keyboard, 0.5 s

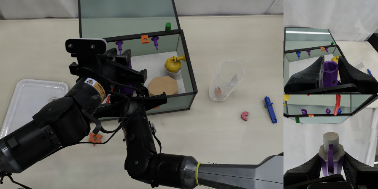R -47 565 280, -21 23 95, -98 -2 -21, 37. L -55 488 310, 32 45 84, 95 -22 -24, 27. Camera 852, -1 92 40, 100 1 0

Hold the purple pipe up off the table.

R> x37 L> a22 r17 s12 k4 q3 l5
